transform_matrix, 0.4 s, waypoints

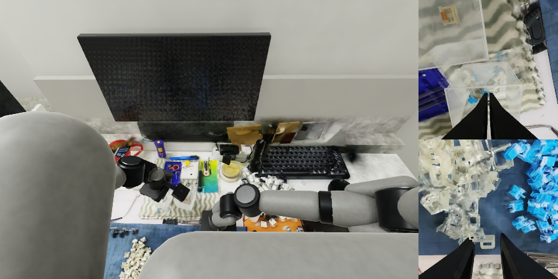R 294 38 17, 0 -1 -100, 4 100 -1, 25. L 402 234 53, -2 0 -100, -91 41 2, 2. Base. Camera 63 62 715, 68 1 -74, 1 -100 0
right matrix: -0.999 0.036 -0.002 0.294 0.036 0.999 -0.009 0.038 0.002 -0.009 -1.000 0.017; gripper: 0.025
left matrix: -0.406 -0.914 -0.022 0.402 -0.914 0.406 0.004 0.234 0.005 0.021 -1.000 0.053; gripper: 0.002
base: 0.000 0.000 0.000

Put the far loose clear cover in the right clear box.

right matrix: -0.999 0.041 0.000 0.295 0.041 0.999 -0.007 0.038 0.000 -0.007 -1.000 0.017; gripper: 0.027
left matrix: -0.403 -0.915 -0.019 0.404 -0.915 0.403 0.007 0.233 0.001 0.020 -1.000 0.052; gripper: 0.000
base: 0.000 0.000 0.001
